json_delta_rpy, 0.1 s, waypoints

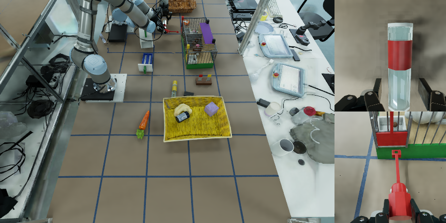R 406 159 86, 64 5 -77, 7 -100 -1, 31. L 398 367 24, 0 -1 -100, -100 2 0, 54. Camera 428 -1120 979, 0 50 -87, 100 0 0

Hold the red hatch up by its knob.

{"right": {"position": {"x": -0.1, "y": -0.1, "z": 0.5}, "rotation": {"roll": 0.2, "pitch": 0.2, "yaw": -0.1}, "grip": 0.01}, "left": {"position": {"x": 13.4, "y": -16.7, "z": 46.0}, "rotation": {"roll": 0.0, "pitch": 0.1, "yaw": 0.2}, "grip": 0.60}}
